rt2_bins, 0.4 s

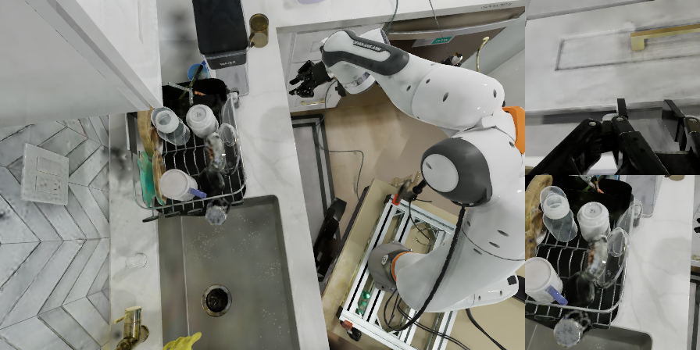R 601 -415 214, 61 28 -74, -41 91 1, 39. Camera 459 101 1070, 10 -19 -98, -89 -47 0

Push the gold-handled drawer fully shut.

0 129 129 127 128 129 128 101
